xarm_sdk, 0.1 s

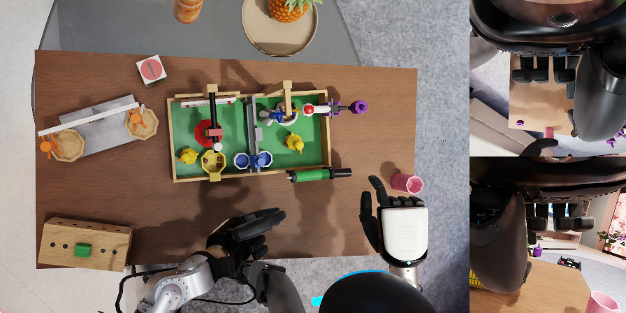R 224 -229 262, 69 -4 -73, -73 -12 -68, 34, tips -30 -72 205, -29 -123 216, -11 -72 124, 12 -75 124, 33 -86 130. L 174 -44 252, 45 -89 -4, -2 4 -100, 20, tips 3 84 198, 4 122 206, 10 76 122, 32 81 120, 54 87 122. Camera 314 189 1016, -4 -18 -98, 3 -98 18
right.set_servo_cartesian([223.8, -228.6, 262.0, -137.1, -6.7, -86.5])
right.set_gripper_position(278)
right.move_thumb(-29.9, -72.5, 205.3)
right.move_index(-28.6, -122.9, 215.7)
right.move_middle(-11.0, -71.5, 124.2)
right.move_ring(12.1, -75.4, 124.0)
right.move_little(32.5, -85.6, 130.3)
left.set_servo_cartesian([173.6, -43.6, 251.9, -92.5, -0.3, -152.9])
left.set_gripper_position(168)
left.move_thumb(3.5, 83.9, 197.5)
left.move_index(4.2, 121.9, 205.6)
left.move_middle(9.9, 76.1, 121.9)
left.move_ring(32.2, 80.5, 120.1)
left.move_little(53.6, 86.6, 121.7)

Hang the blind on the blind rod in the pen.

right.set_servo_cartesian([228.2, -253.7, 280.1, -136.2, -10.7, -88.5])
right.set_gripper_position(340)
right.move_thumb(-29.9, -72.9, 205.2)
right.move_index(-28.5, -122.3, 215.5)
right.move_middle(-11.0, -71.6, 124.1)
right.move_ring(12.1, -75.5, 123.8)
left.set_servo_cartesian([170.9, -24.3, 264.3, -92.1, -0.4, -152.8])
left.set_gripper_position(231)
left.move_thumb(3.5, 84.5, 197.3)
left.move_index(4.2, 121.2, 205.4)
left.move_middle(9.9, 76.1, 121.8)
